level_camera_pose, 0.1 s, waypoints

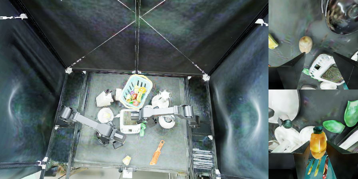R 99 1262 311, 15 95 28, -89 25 -37, 29. L -134 1248 155, 14 99 2, -43 5 90, 62. Camera 1331, -1 93 38, 100 1 0
R525815328515595528411525463029 L466812289514599502457505590062

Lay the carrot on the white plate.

R524816335518592534423535446014 L472813280514599503475500597062
